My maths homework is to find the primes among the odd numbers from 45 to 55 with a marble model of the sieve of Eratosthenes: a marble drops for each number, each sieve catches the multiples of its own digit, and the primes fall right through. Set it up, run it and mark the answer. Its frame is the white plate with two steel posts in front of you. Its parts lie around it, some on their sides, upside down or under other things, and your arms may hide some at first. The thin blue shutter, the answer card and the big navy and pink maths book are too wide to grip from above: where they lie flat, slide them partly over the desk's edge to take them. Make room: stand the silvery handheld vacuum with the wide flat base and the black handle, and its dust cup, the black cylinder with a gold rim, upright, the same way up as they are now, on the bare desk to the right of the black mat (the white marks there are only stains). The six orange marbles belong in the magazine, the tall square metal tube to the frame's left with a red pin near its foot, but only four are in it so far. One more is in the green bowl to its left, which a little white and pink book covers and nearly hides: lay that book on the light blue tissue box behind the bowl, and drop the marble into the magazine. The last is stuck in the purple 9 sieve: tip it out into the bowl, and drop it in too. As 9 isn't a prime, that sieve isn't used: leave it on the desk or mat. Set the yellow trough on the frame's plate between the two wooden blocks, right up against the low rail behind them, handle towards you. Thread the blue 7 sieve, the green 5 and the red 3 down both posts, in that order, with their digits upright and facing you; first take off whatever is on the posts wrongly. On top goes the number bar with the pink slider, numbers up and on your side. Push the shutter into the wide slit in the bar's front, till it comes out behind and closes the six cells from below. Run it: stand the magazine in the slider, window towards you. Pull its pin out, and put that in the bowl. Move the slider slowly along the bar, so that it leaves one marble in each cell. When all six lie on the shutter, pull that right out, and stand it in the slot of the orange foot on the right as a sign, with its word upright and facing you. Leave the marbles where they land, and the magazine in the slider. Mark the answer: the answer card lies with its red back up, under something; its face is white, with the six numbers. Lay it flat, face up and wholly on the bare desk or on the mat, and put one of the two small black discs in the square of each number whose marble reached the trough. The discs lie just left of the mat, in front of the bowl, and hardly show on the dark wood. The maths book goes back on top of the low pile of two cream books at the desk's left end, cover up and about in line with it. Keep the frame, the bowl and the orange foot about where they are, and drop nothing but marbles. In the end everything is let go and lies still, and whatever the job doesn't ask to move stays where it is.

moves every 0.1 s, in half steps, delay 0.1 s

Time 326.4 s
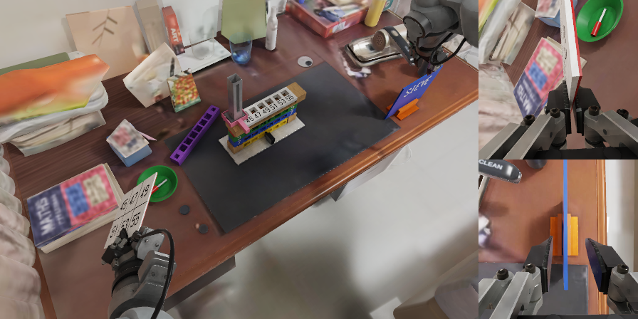C559 R628657417541587527555500416034e636563318 L435659303456559568573567489003e477594162

L485546473495496519498e505464515
L484550470492496521498
L474546468495494530498
L485548473495494519498
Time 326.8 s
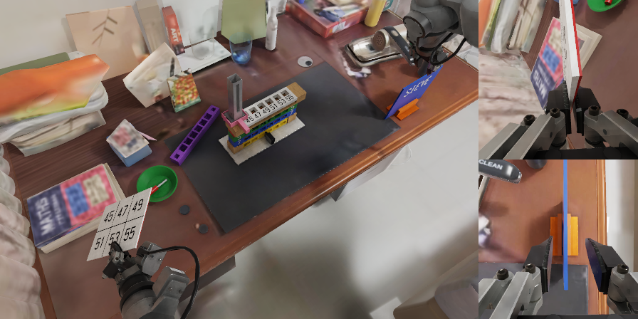C559 R628657417541587527555500416034e636563318 L429666297442550565558581490003e477590165

L487552473495494519498
L473546470497494531498e477518527
L487550472495496519498e481508527
L486552471493496519498
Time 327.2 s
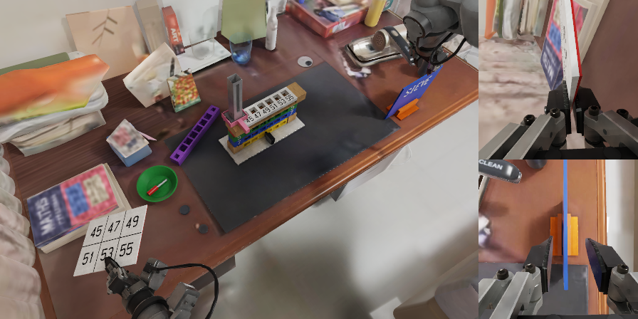C559 R628657417541587527555500416034e636563318 L424675291431540560544589490003e473594168

L473544470497494529498
L479548472496494520498
L482546476494494515498
L479534481497494518498e485552505
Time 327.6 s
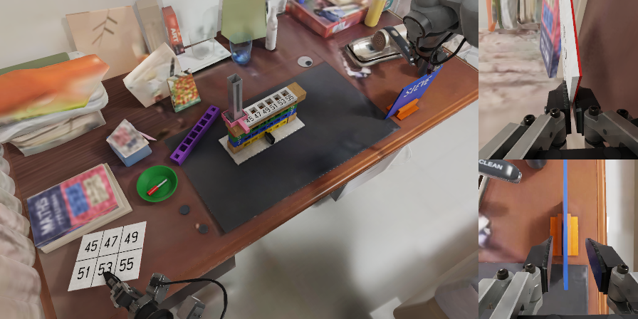C559 R628657417541587527555500416034e636563318 L420683286423530557529595489003e469603171

L482540480499496514498
L484532485498498512498
L487522489499496508498
L493518495
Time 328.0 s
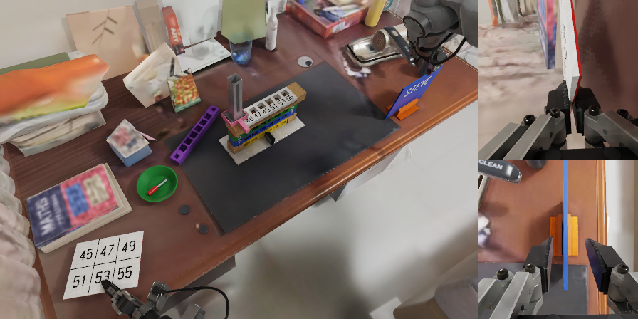C559 R628657417541587527555500416034e636563318 L417689283420523555520597488003e467612172

L496516499
L496516500
L496514500
L496514499
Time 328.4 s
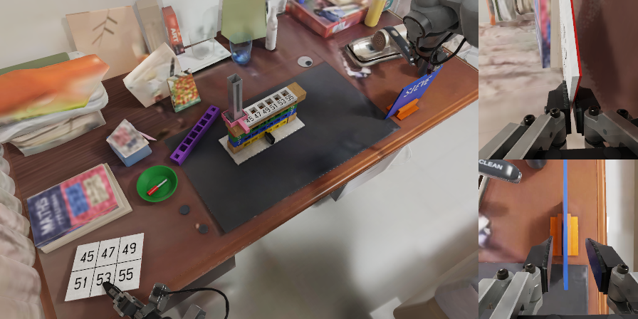C559 R628657417541587527555500416034e636563318 L417692283419522554519597488003e467615172

L496512499
L496508500
L496504500e496500509
Le496496509
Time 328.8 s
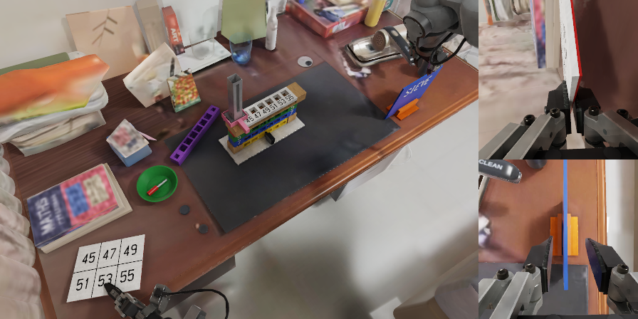C559 R628657417541587527555500416034e636563318 L417695282419522554519597489003e466617172

hold
L496498500
L496496500
hold
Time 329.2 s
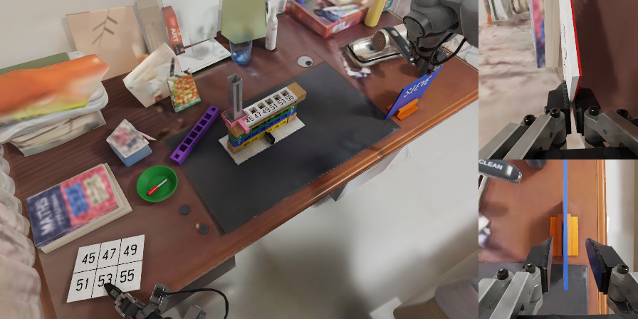C559 R628657417541587527555500416034e636563318 L417695282419522554519597488003e466617173

hold
hold
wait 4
L500488500498500499530
L500478500496500499530
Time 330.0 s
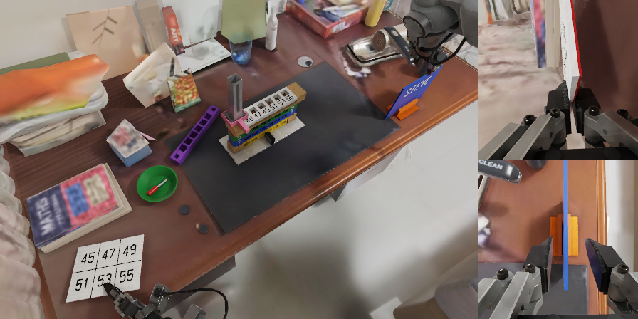C559 R628657417541587527555500416034e636563318 L416695282419523554519597488005e466615175

L502488505490502487524
L503514503483502472508e505376571
L502516505479502470500e514372574
L502516505477504472500
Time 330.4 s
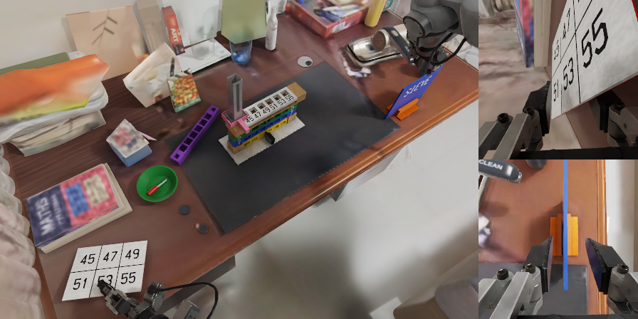C559 R628657417541587527555500416035e636563318 L416695282423538551532593480032e466597184

L510516497482502476500
L510504491489500485500
L524506483495500492500e517458528
L533504481e514464529
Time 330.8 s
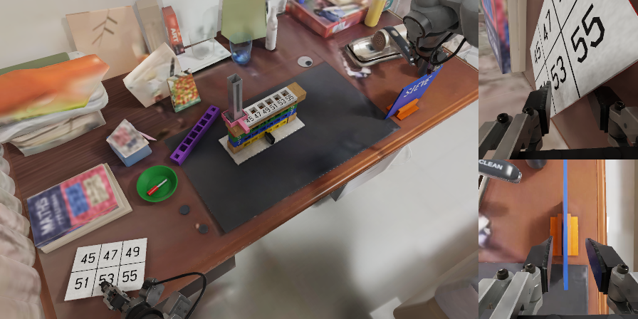C559 R628657417541587527555500416035e636563318 L418698281430554547545584471032e470583191

L537506478
L531508480
L525504486
L516504491e507484522
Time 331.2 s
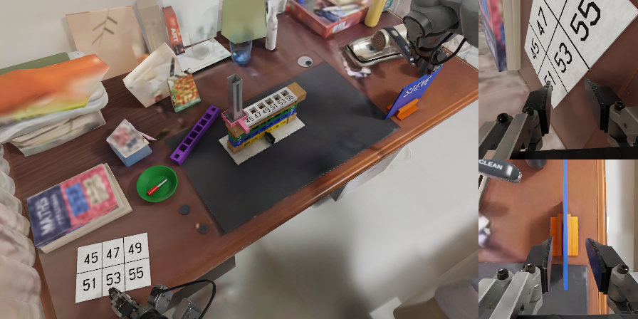C559 R628657417541587527555500416035e636563318 L423698278430555546546584470032e472578195

L514504492e506480528
L516504491
L519506490
L519504490
